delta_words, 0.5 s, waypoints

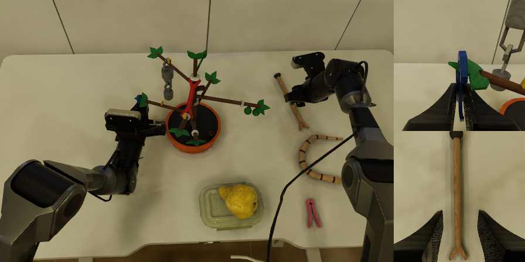R 302 796 569, -11 92 37, 96 0 29, 39. L -114 762 515, 15 11 98, 99 -10 -14, 8. Camera 855, 2 86 50, 100 -3 0

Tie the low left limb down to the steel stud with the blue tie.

R right 0 open 1 L right 7 up 28 near 6 tipnear 3 cw 12 tipleft 14 close 8
